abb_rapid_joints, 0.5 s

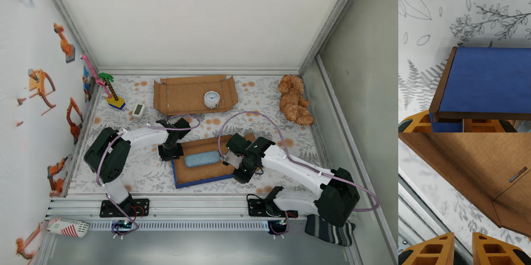R joints 47 67 45 -66 -5 -9, 111 -174 85, -4 8 -100, 82 -57 -8, 14. L joints -44 101 61 -54 -1 -53, 214 120 25, -3 3 -100, 20 -98 -3, 8. Camera -179 -1 946, 50 0 -87, 0 -100 0
T_ROB_R: MoveAbsJ [47.1,66.8,44.6,-65.8,-4.9,-9.4], vmax, fine, tool0;
T_ROB_R: g_MoveTo 14.3;
T_ROB_L: MoveAbsJ [-43.5,101.0,61.4,-53.7,-0.7,-53.2], vmax, fine, tool0;
T_ROB_L: g_MoveTo 8.0;

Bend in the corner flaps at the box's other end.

T_ROB_R: MoveAbsJ [40.8,62.5,44.1,-68.1,-1.3,8.9], vmax, fine, tool0;
T_ROB_R: g_MoveTo 11.0;
T_ROB_L: MoveAbsJ [-43.5,100.8,61.2,-52.9,-0.5,-53.0], vmax, fine, tool0;
T_ROB_L: g_MoveTo 0.0;
